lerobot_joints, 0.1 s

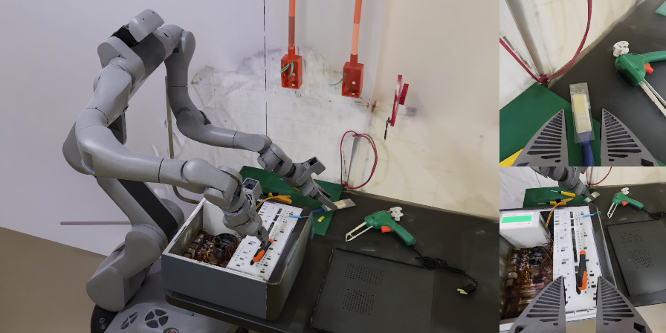R joints 24 -80 -78 -89 28 -14 78, 506 -324 252, 7 48 -87, 99 -13 0, 58. L joints 41 -24 1 -84 -10 38 51, 622 199 34, 57 40 -72, 57 -82 0, 61. Camera 909 -1460 1325, -28 77 -56, 94 34 0
{"right_j1.pos": 24.4, "right_j2.pos": -79.6, "right_j3.pos": -77.8, "right_j4.pos": -89.4, "right_j5.pos": 28.1, "right_j6.pos": -13.5, "right_j7.pos": 78.3, "right_grip.pos": 48, "left_j1.pos": 41.0, "left_j2.pos": -23.8, "left_j3.pos": 0.9, "left_j4.pos": -84.4, "left_j5.pos": -10.1, "left_j6.pos": 38.0, "left_j7.pos": 50.7, "left_grip.pos": 51}

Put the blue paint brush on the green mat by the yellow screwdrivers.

{"right_j1.pos": 24.4, "right_j2.pos": -79.6, "right_j3.pos": -77.8, "right_j4.pos": -89.4, "right_j5.pos": 28.1, "right_j6.pos": -13.5, "right_j7.pos": 78.3, "right_grip.pos": 50, "left_j1.pos": 40.9, "left_j2.pos": -23.7, "left_j3.pos": 0.9, "left_j4.pos": -84.3, "left_j5.pos": -10.2, "left_j6.pos": 37.7, "left_j7.pos": 50.7, "left_grip.pos": 51}
